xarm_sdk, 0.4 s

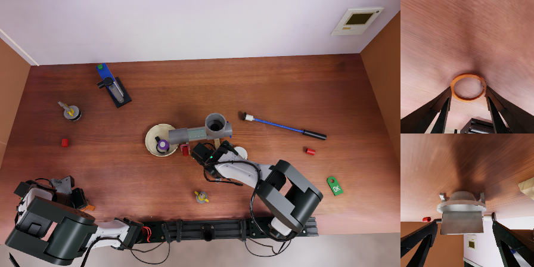R 268 -132 51, 46 -52 -71, 76 65 2, 79. L 107 476 13, -1 0 -100, 44 -90 0, 53. Camera 37 15 903, 35 0 -94, -4 -100 -1
right.set_servo_cartesian([268.4, -132.1, 50.7, 178.4, 44.5, 129.2])
right.set_gripper_position(741)
left.set_servo_cartesian([106.5, 476.1, 13.3, -180.0, 0.4, 26.3])
left.set_gripper_position(496)

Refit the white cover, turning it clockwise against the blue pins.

right.set_servo_cartesian([267.7, -135.4, 44.1, 180.6, 44.8, 130.6])
right.set_gripper_position(748)
left.set_servo_cartesian([106.3, 475.1, 9.4, -180.7, 0.2, 26.3])
left.set_gripper_position(441)
